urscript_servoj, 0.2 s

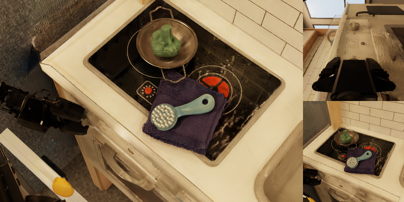R joints 68 71 5 -43 100 -101, 175 141 -60, 37 -93 2, 0 -2 -100, 51. Camera 16 -158 612, 35 30 -89, 65 -76 0
servoj([1.1919, 1.2395, 0.0866, -0.7569, 1.7489, -1.7561])
rq_move(21)

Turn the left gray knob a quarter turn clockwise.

servoj([1.1790, 1.2246, 0.1051, -0.7627, 1.7246, -1.7484])
rq_move(117)
